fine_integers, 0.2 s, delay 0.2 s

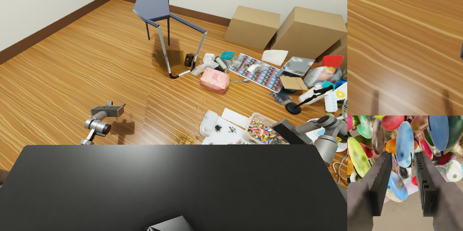R 353 -661 67, 0 0 -100, -82 -57 0, 18. L 601 392 116, 76 0 -65, 0 -100 -1, 92. Base. Camera 144 -1 833, 46 -1 -89, 0 -100 1
35348,-66086,6655,27834,-14525,-39,1768,60096,39219,11551,-28440,149,-13138,9200,0,0,0

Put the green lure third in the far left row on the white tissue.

34482,-65534,12576,28058,-13909,347,1784,60097,39206,11561,-28440,141,-13128,9200,11,-5,18
